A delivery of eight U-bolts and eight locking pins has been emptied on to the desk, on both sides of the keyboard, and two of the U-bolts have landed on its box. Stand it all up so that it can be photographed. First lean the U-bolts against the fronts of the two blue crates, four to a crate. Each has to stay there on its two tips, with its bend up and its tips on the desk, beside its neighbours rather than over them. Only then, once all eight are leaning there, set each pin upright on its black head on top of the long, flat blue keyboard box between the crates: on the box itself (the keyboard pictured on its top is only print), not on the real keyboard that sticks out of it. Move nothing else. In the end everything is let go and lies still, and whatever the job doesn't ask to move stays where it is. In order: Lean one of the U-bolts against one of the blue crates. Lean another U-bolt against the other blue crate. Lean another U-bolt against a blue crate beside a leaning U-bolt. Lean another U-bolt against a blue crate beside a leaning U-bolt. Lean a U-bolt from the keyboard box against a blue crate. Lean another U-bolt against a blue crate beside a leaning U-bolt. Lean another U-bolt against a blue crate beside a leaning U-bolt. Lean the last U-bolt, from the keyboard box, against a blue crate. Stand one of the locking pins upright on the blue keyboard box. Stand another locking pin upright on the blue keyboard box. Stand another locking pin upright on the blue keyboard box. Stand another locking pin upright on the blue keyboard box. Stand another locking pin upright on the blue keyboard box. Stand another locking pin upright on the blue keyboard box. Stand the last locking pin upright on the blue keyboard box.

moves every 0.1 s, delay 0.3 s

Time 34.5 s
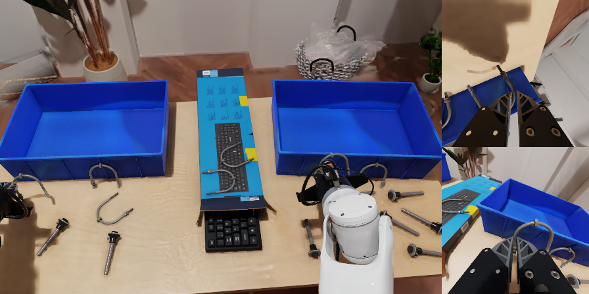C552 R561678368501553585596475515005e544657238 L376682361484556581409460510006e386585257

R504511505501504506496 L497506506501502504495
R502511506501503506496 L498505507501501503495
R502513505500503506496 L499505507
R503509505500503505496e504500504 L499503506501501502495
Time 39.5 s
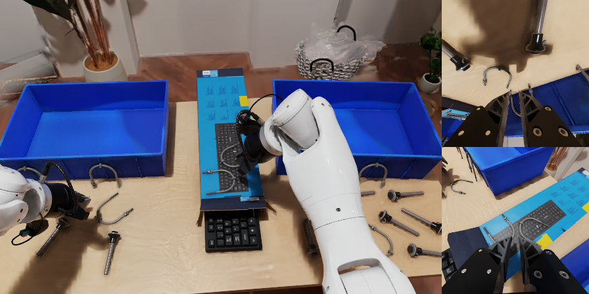C552 R511677374455585528550497587014e553634280 L422687353524584549413497549014e391579264

R496507501499497501500e504493505 L501505500499501500500
R499508502 L501505501
R497508501499498499500 L501505501499500499500
R495507501499497500500 L502505500
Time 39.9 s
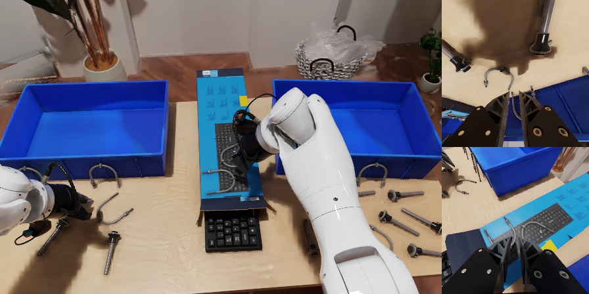C552 R508679375452584525545499589014e552630283 L423689353525584547413499549014e392580266

R496504501 L501503500
R498502499
hold
hold
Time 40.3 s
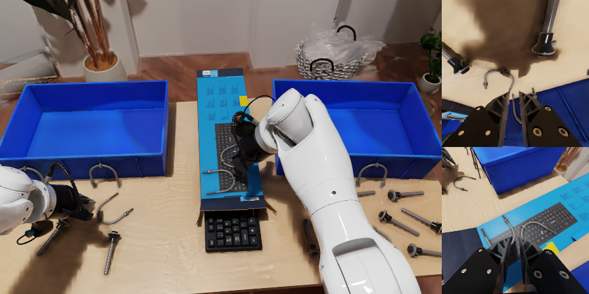C552 R508682376452585523543500590014e552628284 L424691353526585546413500549014e393581267

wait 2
R496508500 L501508502
R493514501500499500500 L502514504499501500500
R493515501 L502516502
R496508501 L501510502
R497506501500499500500 L501508501
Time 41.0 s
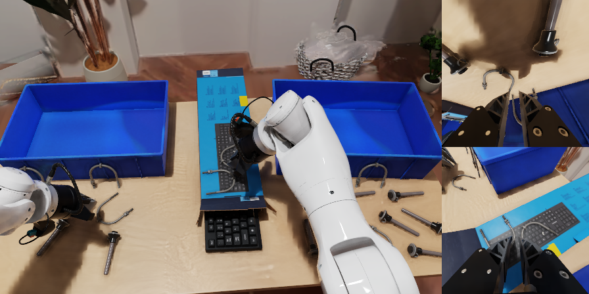C552 R506684376452585523542500591014e551628285 L424693354527585546413500550014e394582269

R497507502 L501508502
R497507501 L501508501
R498505501 L501507501
R498505501 L501506501
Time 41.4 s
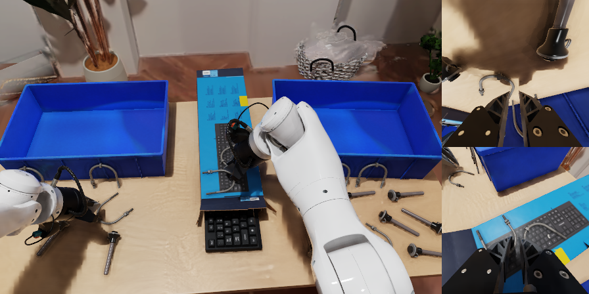C552 R505688376452585522541500591014e549627285 L425697355527585546413500550014e396585272

R498505501 L501506501
R498504501 L501506501
R499503501 L501504501
R500501501500499501486 L501502500500501500486
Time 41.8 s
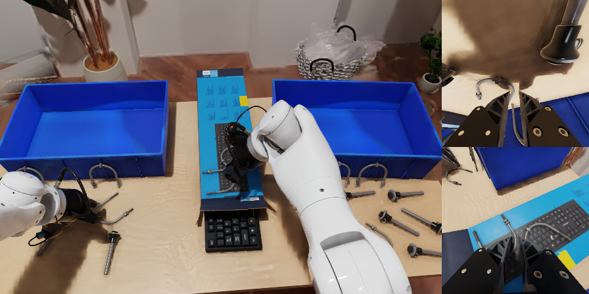C552 R504691376452585522541500591014e548626286 L425700356527585546413500550014e397586273

R500501501500499500486 L500501500500501500486
R501501500499500500495 L499501499500500500495
L499500499500500500495
L500500499500500500495
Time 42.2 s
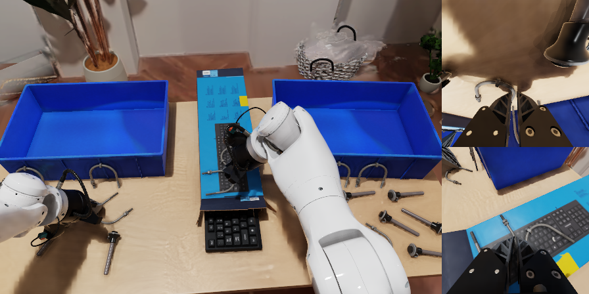C552 R503692377451585521540500592006e547625286 L425701356527585545414501550005e398587274

hold
hold
hold
hold
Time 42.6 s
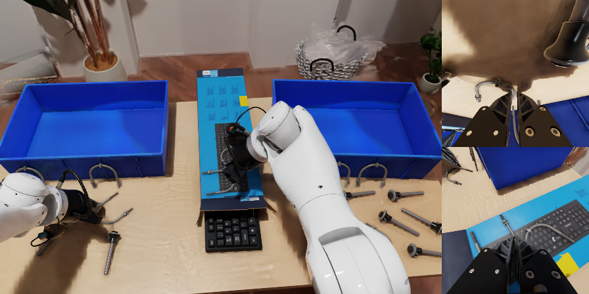C552 R503692377451585521540500592006e547625287 L425701356527585546414501550005e397587273

R500495498 L500491495499497499495
R500490495 L500481491499494497495
R500484494503498499496 L500479493498488494495
R500482494506496498496 L501483495497484492495
R501483495508494497496 L504486496497483491495
R501484496508494497496 L504487497497483491495
R502485497508493497496 L505490497497483490495
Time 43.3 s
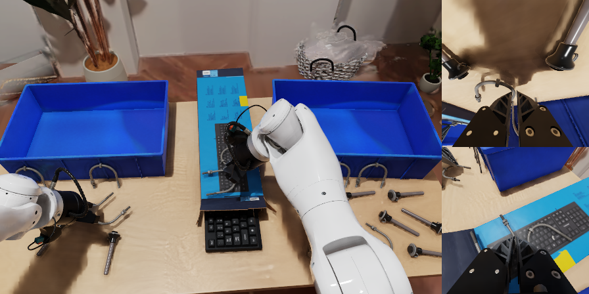C552 R504688374451585521538499592006e549628284 L425696352526585546408507539005e394584269

R502486498508493497496 L505491497497483490495
R503488498508493496496 L506493496497483491495
R503488498508493496496e516502496 L508495495497483491495
R504488499508493497496e518501497 L510496496497483490495
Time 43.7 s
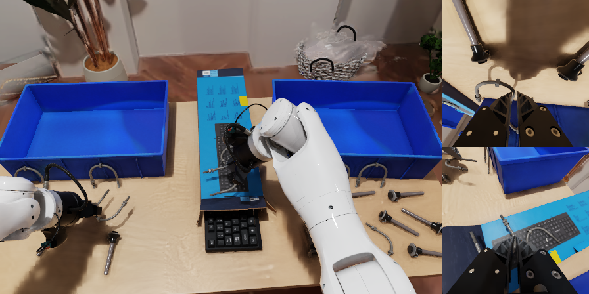C552 R505682373453584526530488595006e554633281 L426692350525584548403521514005e390584264

R505488500508493496496 L510497497497483490495
R504488499507493496496 L510497498497483490495
R504488499507493496496 L510497498497483490495e497508494
R507490499508494496496 L510497498497483490495e497508494
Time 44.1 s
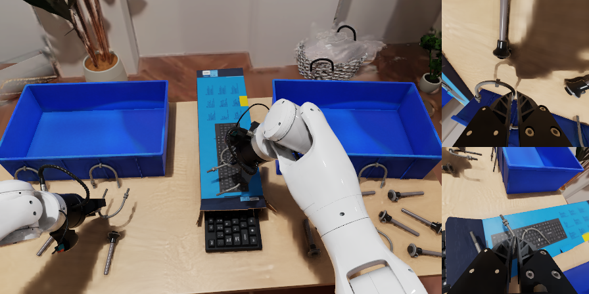C552 R507677373455584531520476595006e559634279 L429690349524583550407534488005e388585261

R508491499508494496496 L511498498497483490495
R509492499508493496496e519498496 L511498499497484490495
R509492499507493496496e520496497 L511497499497484490495
R510493499507493495496 L510497500497484490495
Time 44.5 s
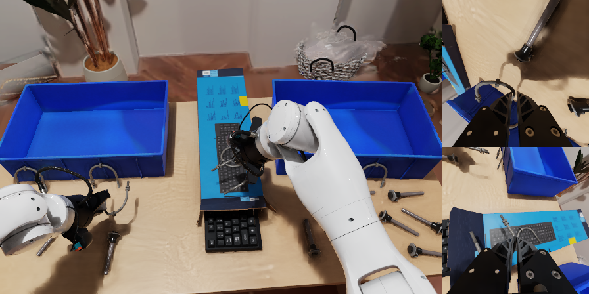C552 R509673372456583535510466593006e564634277 L433689348522582553418545464005e387587259

R509492500508493496496 L510497500497484490495
R510495499508494496496 L510498500497483490495
R511497498507494495496 L511498499498484489495
R510496498507493495496 L512498499498484489495
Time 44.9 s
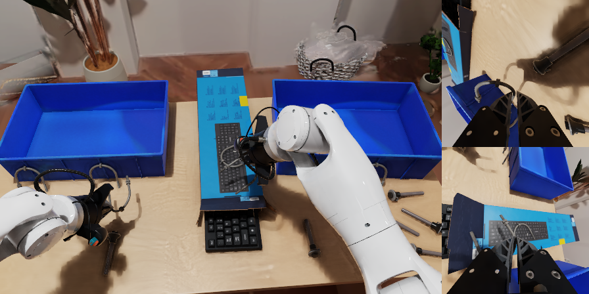C552 R514671372458582539499456590006e570634276 L437688348521581554437554444005e387589259

R510496499507493495496 L510498500497484489495
R511498498507494495496 L511498501497484489495
R510498498507494495496e517497493 L511498502498484490495
R510498498507494495496e517496493 L512498501498484489495
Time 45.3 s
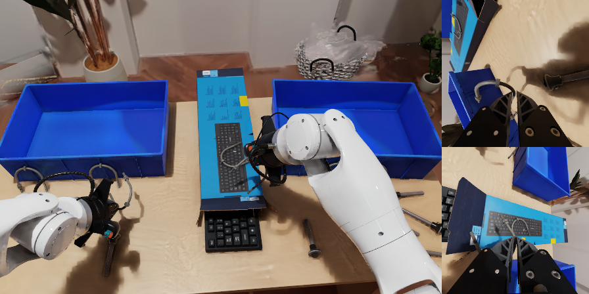C552 R519669372460581544487448585006e575634273 L440687347520580556461559429005e388590259

R510497498507493495496 L512498501498484489495
R510498499507493495496 L511498502498485489495
R511499498507494495496 L512498503498485489495e502513500
R510499498507494495496 L510498504498484489495e502514500
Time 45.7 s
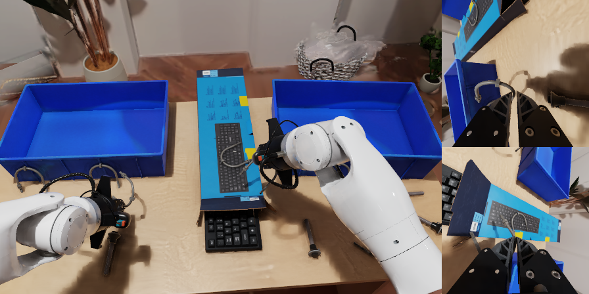C552 R524669371462579548477441578006e581633270 L444686348519579558489561421005e388593260

R510500498507493495496 L512499503497484488495
R510500498506494494496 L510499504497484488495
R511500497506494494496 L510498506498485488495
R509500498507493495496 L508499507499485489495
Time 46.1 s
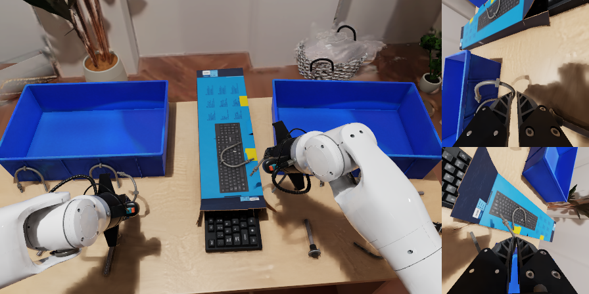C552 R528668371463577552465436569006e586632267 L448685349517578560518557420005e389597260

R511502498506494494496 L507499507498484489495
R510503497506494494496 L506499507498484488495
R509502498507494494496 L506498509498484488495
R509504497506494494496 L505500509498484488495
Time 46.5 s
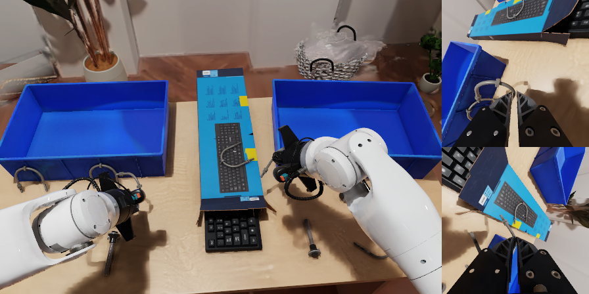C552 R534669371465575556454434560006e591631264 L452684351517577562545550426005e390601261

R508504497506494494496 L505500510499485488495
R508506497506494494496 L503500510499485488495
R508507497506494494496 L503500510498484488495
R506509497506494494496 L503500510498484487495
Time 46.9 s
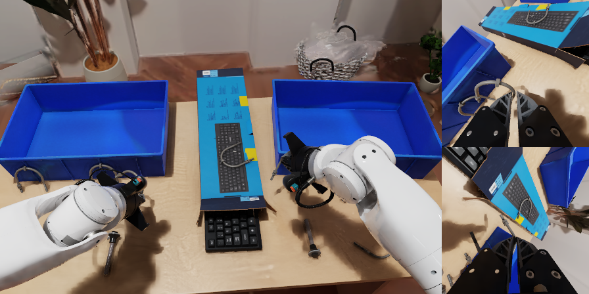C552 R538670371467573560444433549006e595630261 L454683355515576563568538438005e392606262

R505510498506494494496 L503500510499485487495
R503511498505494494496 L501500510499485488495
R504511498505495493496 L502501510498484488495
R504512499505495493496 L503501510498484487495e508517500
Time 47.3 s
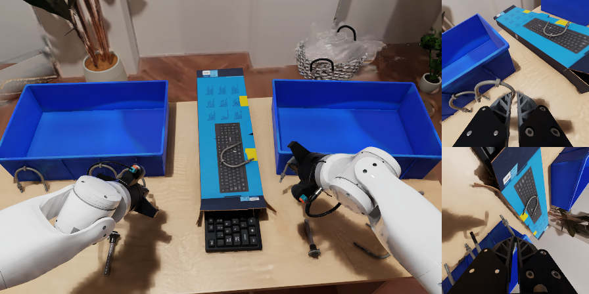C552 R542673371469570565435435538006e598629258 L455683359515575565586523455005e394610262

R503513500505494494496 L503501510499485487495e508517499
R503514502506495494496 L502503510499485487495
R503515504505495493496 L502503510499485487495
R501514505504496494496 L502503510499485487495
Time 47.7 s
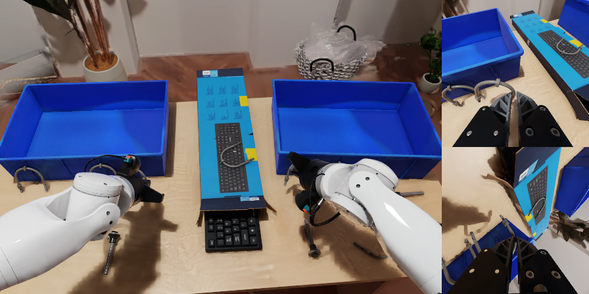C552 R544677371470567568426439528006e599629256 L456683363513573567597506475005e397615263

R499510508503497496496 L501504510498485487495
R498507508 L500506511498486488495
R498505506 L500507511499489490495
R498503504 L500508509499491492495
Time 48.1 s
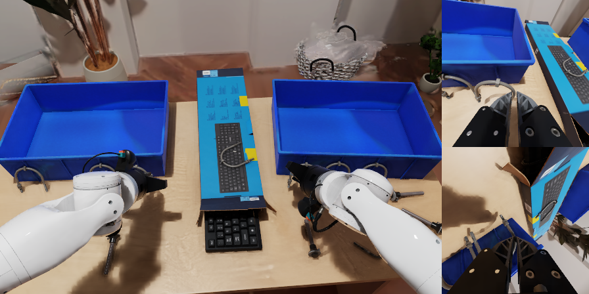C552 R546683373472565571419444519006e599629256 L457684367512572568599487496005e400620263

R498501503 L500505505500494495495
R498500503 L500504504500498498495
R498501502 L500505505
R497501502 L499506506
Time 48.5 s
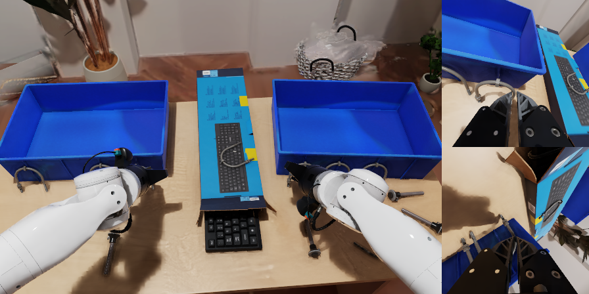C552 R546685375472565571419445519006e597630258 L457686370511571569596474511005e403623264

R497501502 L500505507
R497500502 L500504505
R498500501 L500501503
R498499500
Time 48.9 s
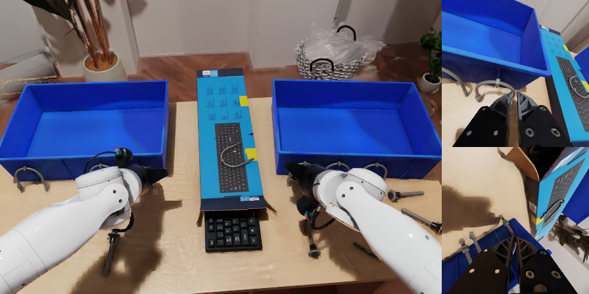C552 R546686376472565571419445519006e596630258 L456688372512571569596473512005e404624265

R497499500
R497499500
R497499500
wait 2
R499499500501499500514 L501500500500499500514
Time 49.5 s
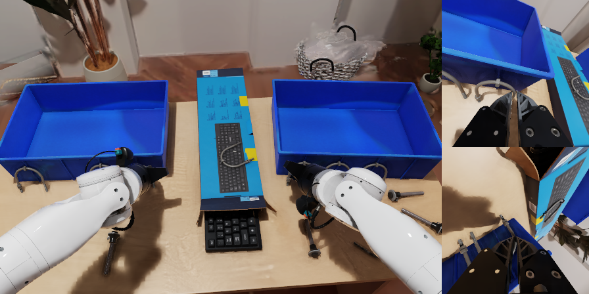C552 R546686376472565571419445518006e596630259 L456689373511571569596473512005e405624265

R499499500501499500510 L501500500500499500509
R501500500500500500507 L501500500500500500506
hold
hold
hold
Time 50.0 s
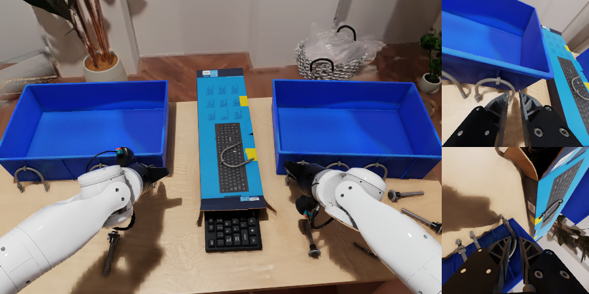C552 R545685376471564571418445517015e597630258 L457689373511571569596473512014e405624265

R505495488 L499497495
R511490476 L498495490
R517491471495504506500 L497494485
R519494472491508511500 L497493483
R520496478490510512500 L502491485500502500500
R518499481489510512500 L508490487500503501500
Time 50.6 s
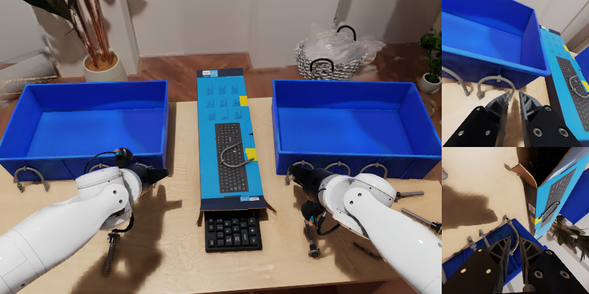C552 R548683370471565570420444519015e601628254 L456687371511571569596473512014e403624264

R517500482489510512500 L516493497499505503500
R518500482489510512500 L523495506499508504500
R519500482489510511500 L526494512500508504500
R519500483489511510500 L525494512500508504500
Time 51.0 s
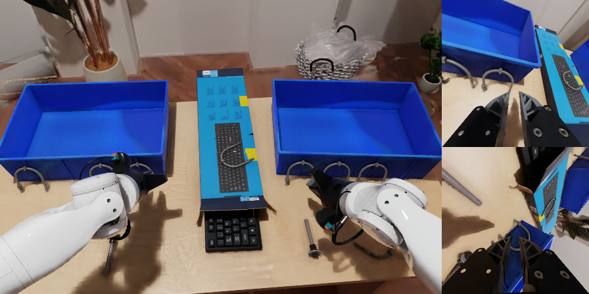C552 R555682361468570564435435539015e607625247 L458684366512572569596475509014e401622262

R519501483488511510500 L526495512500508504500
R518501483488511511500 L526495512500508504500
R520501484488511510500 L526495511500508504500
R521503483488512509500 L526495512501508504500
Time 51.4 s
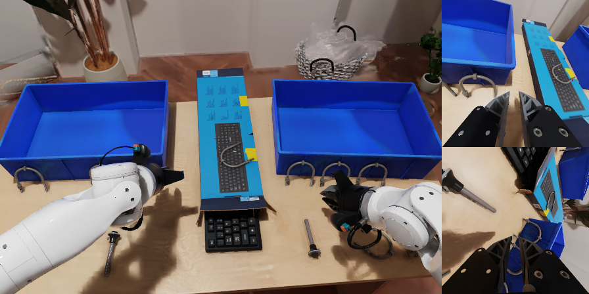C552 R562682353465575556453434558015e610621242 L468683369516574566598481498014e406622268

R521502483488512509500 L526495512501508504500e520502514
R520503483487512509500e504496490 L526495511500508504500e520501514
R522503484487512508500e503496491 L526495512500508503500
R520502484488512509500 L525494514501508504500
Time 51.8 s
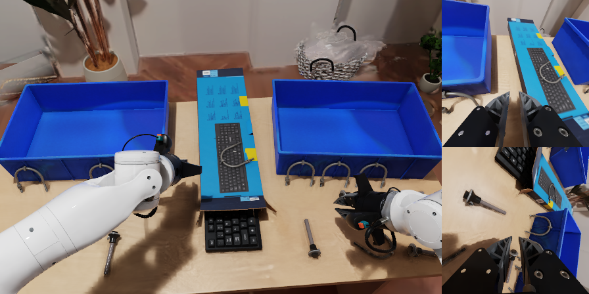C552 R568683346461578549474440575015e613617239 L478681373519574564598487487014e413622274

R521503483488513508500 L523495514501508504500
R521503483487513507500 L523495514501508503500
R520503482486512507500 L519496515501507503500
R521503483487512507500 L518496516501507504500
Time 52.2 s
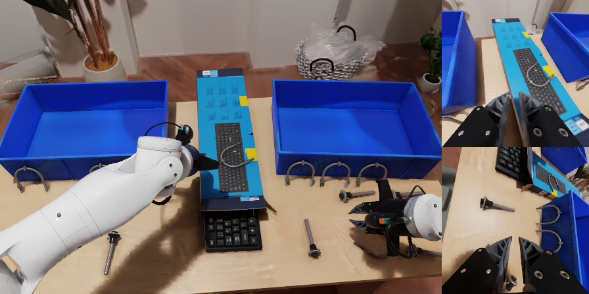C552 R576683339458581541495453588015e615615236 L488680378522576562597492475014e421621280

R521504483487513507500 L514498517500506504500
R520505483486513507500 L512499517500506503500
R519505484487512506500 L507504514501505502500
R516505487490510504500 L504507510501503502500
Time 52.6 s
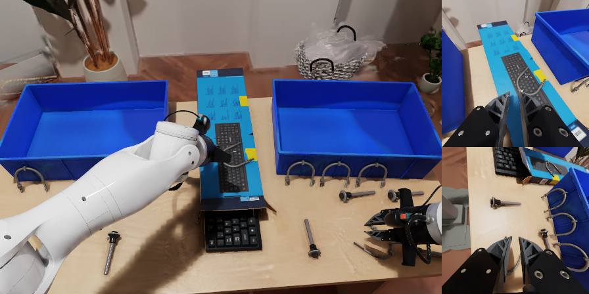C552 R583684332455583533515471595015e616612234 L496679383525576560594496465014e429618286

R514504489492508503500 L503508506
R508503494495504502500 L503503504500501501500
R505505497496503501500 L501502503
R503507498497504501500 L500503503
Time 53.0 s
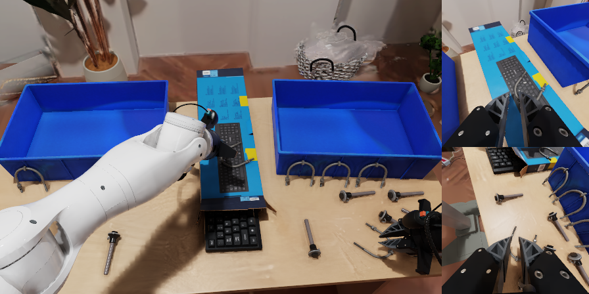C552 R589686326453584526531489594015e617610233 L499681388527577558591499459014e435615289

R503509497497504501500 L501504502501501500500
R503509496496503501500 L501504501
R502508496496503501500 L500505501
R503507498497503501500 L501505501
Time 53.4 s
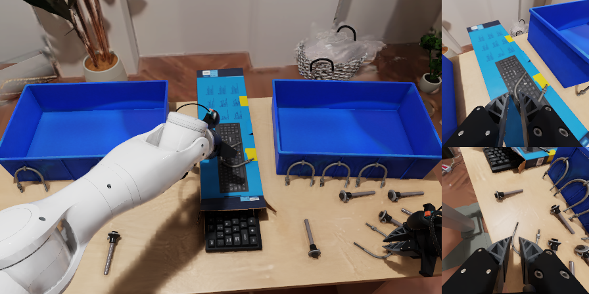C552 R591687324452585524536494593015e617611233 L500682389527577558591499458014e437615289

R502506498498502501500 L501504500500501501500
R501504499 L501503500
hold
hold
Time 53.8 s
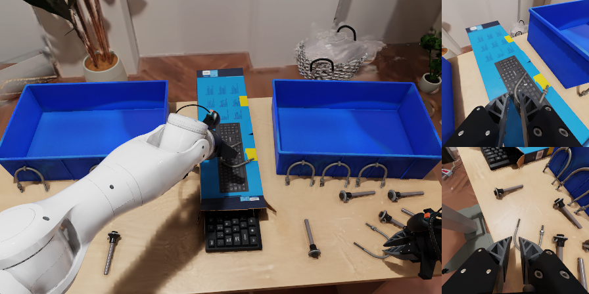C552 R591690323452585522539499592015e616613234 L500683390527576558591500458014e438615290

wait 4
R499508501 L501507502
R497514501 L503513503
R496515501 L503516502
R498508501 L501512500
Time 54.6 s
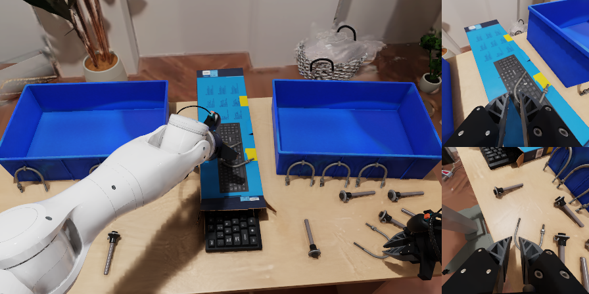C552 R591691323451585521540500592015e616613234 L500684390527576558590500457014e439615290

R498507502 L500510501
R498507502 L501509502
R498508501 L502510501
R499506501 L501508500
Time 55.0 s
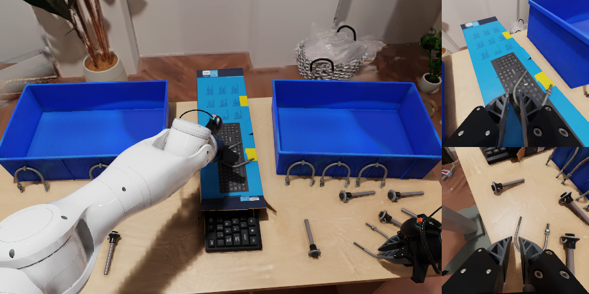C552 R590696323451585521540500592015e614617235 L501688391527576559590501457014e443616290

R499506501 L500508500
R499506502 L500508501
R499505501 L500508500
R499504501 L500506499
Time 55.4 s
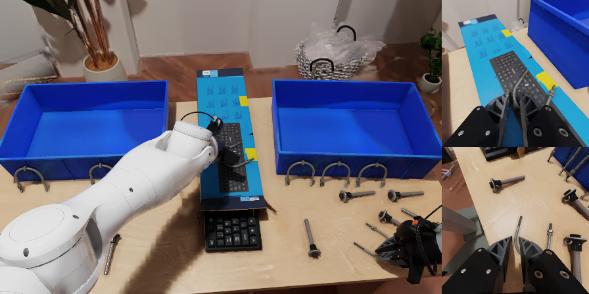C552 R589699323451585521540500592015e614618236 L502691392527576559590501457014e446616290

R500502501500500500485 L500504499499499500486
R500501501500500500485 L501503499499499500486
L500502499499500500495
L500502498500500500495
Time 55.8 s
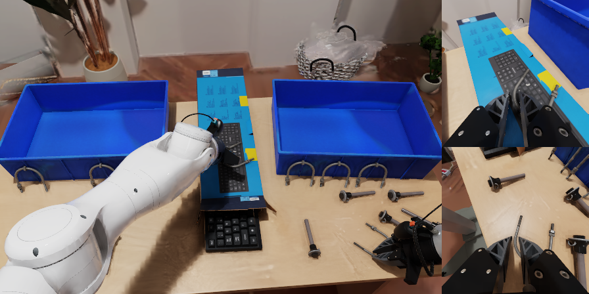C552 R589700324451585521540500592010e613619236 L502692393527576559590501457010e448616290

L500502498500500500495
L500502498
L500502499
L500502499
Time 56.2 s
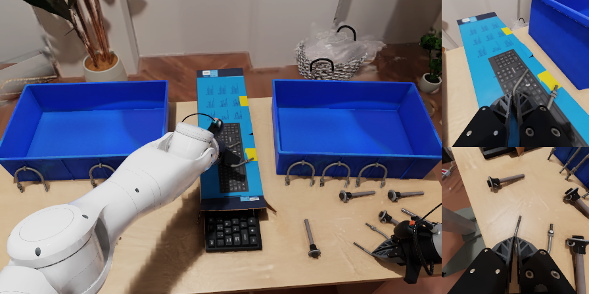C552 R589700324451585521540500592005e613619236 L502692393527576559591501458005e448617290

L499502499
hold
hold
hold
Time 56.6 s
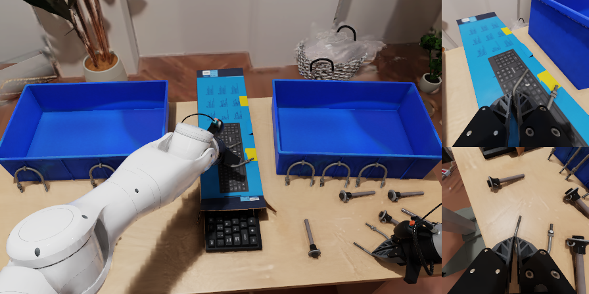C552 R589700324451585521540500592005e613619236 L502692393527576559590501457005e447617290

hold
R500488499502498498496 L500490493500501501495
R501475500503496497496 L499479488500502501495
R503470505508492494496 L495471482503508504495
R504473507511489492496 L490470478506513508495
R505480508512487491496 L485476478507515510495
R508483511512486491496 L485481478507515510495
R510488513511487490496 L482485480507515511495
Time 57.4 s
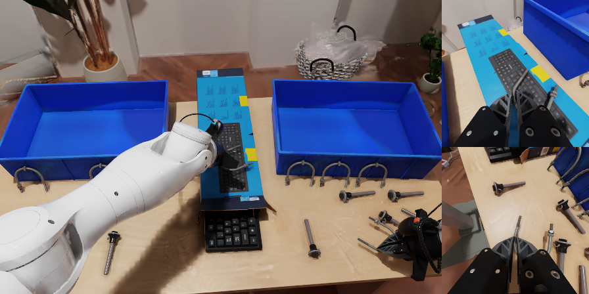C552 R590693325455586524532491594005e616614234 L500686386527577557587506451005e436616289

R511489515511487490496 L481487482507515511495
R510491515511487490496 L476489486507515511495
R511492515510487490496 L474490489507515510495
R511493515510487489496 L471490493507514510495
